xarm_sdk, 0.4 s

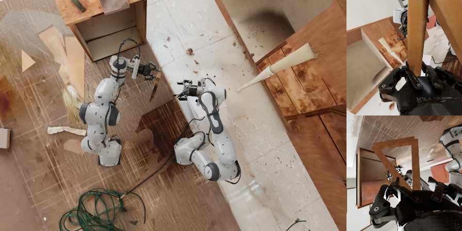R 385 -181 434, 21 84 -49, -94 31 14, 88. L 511 -75 358, -26 -96 -5, -83 25 -50, 42. Camera -7 0 1842, 15 -12 -98, -1 -99 12
right.set_servo_cartesian([384.8, -181.2, 434.4, 164.1, 59.1, -122.1])
right.set_gripper_position(849)
left.set_servo_cartesian([511.3, -75.0, 358.4, -96.0, -60.0, 170.3])
left.set_gripper_position(404)

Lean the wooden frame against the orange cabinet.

right.set_servo_cartesian([384.9, -181.2, 434.5, 164.1, 59.1, -122.1])
right.set_gripper_position(848)
left.set_servo_cartesian([526.1, -112.5, 373.1, -92.6, -60.0, 165.8])
left.set_gripper_position(10)
